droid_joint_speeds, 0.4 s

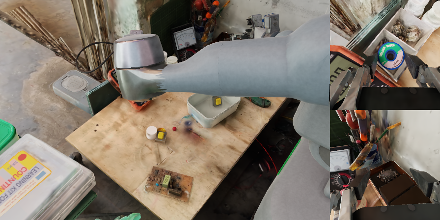R joints -87 73 26 113 28 -14 40, 441 -385 164, 79 -46 -41, -51 -86 0, 81. L joints -9 -72 79 -54 -75 24 15, 644 -30 77, 32 -47 -83, -82 -57 0, 51. Camera 17 611 864, 42 -52 -75, -78 -62 -1

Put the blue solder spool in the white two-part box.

[0.00, 0.00, 0.00, 0.00, 0.00, 0.00, 0.00, 0.20, 0.01, -0.01, 0.00, 0.01, 0.00, -0.01, 0.00, 0.34]
